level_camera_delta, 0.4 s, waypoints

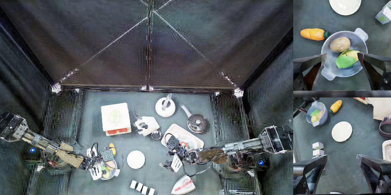R 109 1090 190, -68 73 6, 48 38 79, 60. L -203 1142 170, 35 93 7, 34 -5 -94, 60. Camera 1238, 1 90 44, 100 -1 0

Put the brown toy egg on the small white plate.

R500500500500500500500 L507513501508493514500
